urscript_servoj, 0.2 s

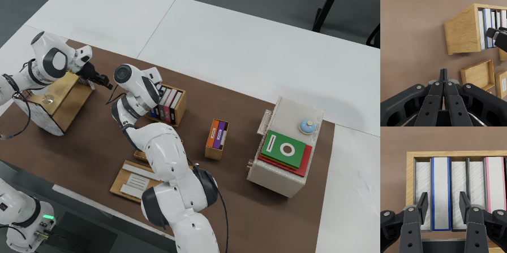R joints 40 39 1 -67 -24 125 53, 656 103 170, 48 0 -88, 1 -100 0, 44. L joints -16 -2 9 -120 -38 128 23, 591 290 201, 21 -50 -84, -14 -87 48, 1. Camera 5 -341 1189, 46 19 -87, 38 -93 0
servoj([0.7066, 0.6879, 0.0147, -1.1697, -0.4203, 2.1819, 0.9309]) # right
rq_move(126) # right
servoj([-0.2797, -0.0387, 0.1599, -2.0982, -0.6712, 2.2287, 0.4072]) # left
rq_move(252) # left

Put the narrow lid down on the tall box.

servoj([0.7049, 0.6801, 0.0174, -1.1750, -0.4171, 2.1768, 0.9286]) # right
rq_move(125) # right
rq_move(251) # left
